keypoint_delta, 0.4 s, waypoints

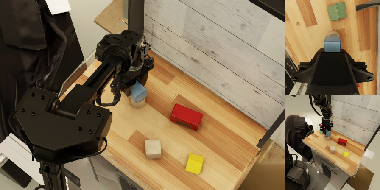R -19 790 377, -1 100 -2, 79 2 61, 28. Camera 849, 0 91 41, 100 0 0

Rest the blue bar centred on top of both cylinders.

R502507500522501519478499485
